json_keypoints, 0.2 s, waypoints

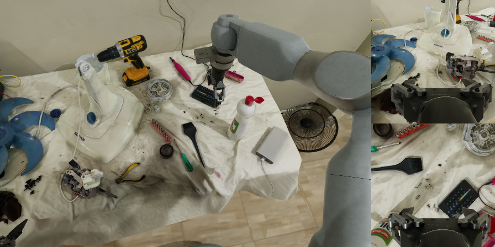R 624 -176 101, 3 5 -100, 100 0 3, 102. L 299 475 165, 75 -28 -60, -36 -93 -1, 102. Camera 95 33 846, 50 -10 -86, -19 -98 0
{"right": {"points": [620.6, -182.3, 221.2, 563.3, -176.3, 99.6, 685.0, -175.7, 103.3]}, "left": {"points": [208.5, 509.0, 236.5, 276.7, 418.0, 164.5, 320.5, 531.7, 165.4]}}

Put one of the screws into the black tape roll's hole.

{"right": {"points": [613.2, -190.8, 198.9, 582.3, -184.0, 78.0, 652.2, -183.6, 80.4]}}
